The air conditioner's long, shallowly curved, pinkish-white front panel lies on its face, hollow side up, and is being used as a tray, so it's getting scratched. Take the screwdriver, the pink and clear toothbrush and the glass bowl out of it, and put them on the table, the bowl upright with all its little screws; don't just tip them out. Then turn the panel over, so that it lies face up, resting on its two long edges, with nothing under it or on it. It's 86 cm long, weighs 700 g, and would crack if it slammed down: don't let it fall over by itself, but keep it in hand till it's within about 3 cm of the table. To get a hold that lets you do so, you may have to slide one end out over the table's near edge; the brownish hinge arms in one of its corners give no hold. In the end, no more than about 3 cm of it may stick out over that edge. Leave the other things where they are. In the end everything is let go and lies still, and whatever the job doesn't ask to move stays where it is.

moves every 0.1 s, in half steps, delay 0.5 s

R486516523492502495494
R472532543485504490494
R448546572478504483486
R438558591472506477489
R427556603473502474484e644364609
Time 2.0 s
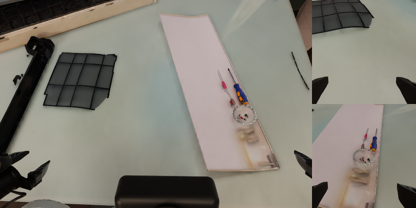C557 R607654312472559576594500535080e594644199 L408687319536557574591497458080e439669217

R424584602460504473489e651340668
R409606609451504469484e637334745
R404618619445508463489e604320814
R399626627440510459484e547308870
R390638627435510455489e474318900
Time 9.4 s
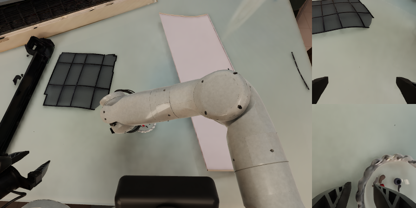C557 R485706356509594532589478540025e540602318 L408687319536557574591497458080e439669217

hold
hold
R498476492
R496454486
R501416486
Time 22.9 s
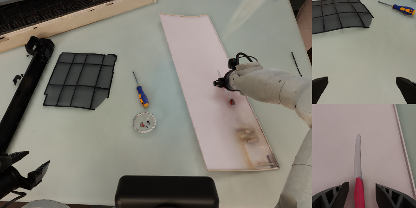C557 R578705406498582557599493513030e590602310 L408687319536557574591497458080e439669217

R495504496500500500491
R498504497
R496504498
hold
hold
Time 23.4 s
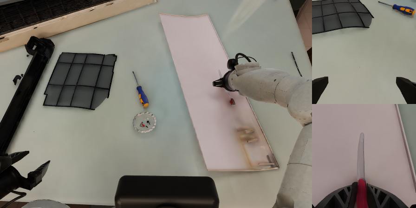C557 R578706407498582557599493513010e588602312 L408687319536557574591497458080e439669217

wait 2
R499484498
R499464498
R499430503
R502402511
R468400510504500500491
R438408505504498500491
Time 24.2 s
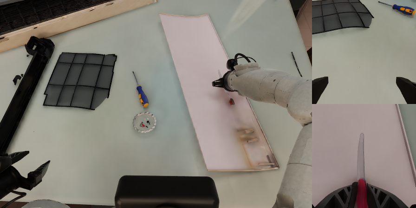C557 R577706407499582557599493513010e588601312 L408687319536557574591497458080e439669217

R398438501503494501491
R379462501504494500491
R369482496502494499491
R368486494502492499491
R366486495503492501491
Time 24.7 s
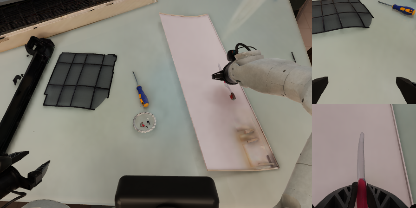C557 R572692405498583555599493513010e588592309 L408687319536557574591497458080e439669217

R367490492502494499491e444510523
R367492492502494499491e438514521
R368496491500494500491
R381510493502494499491
R390522492502494499491
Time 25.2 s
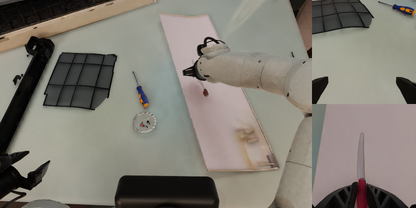C557 R542685403496583556598494517010e578587312 L408687319536557574591497458080e439669217

R426548494
R451564497
R481572500
R493568500
R499558503e472526503
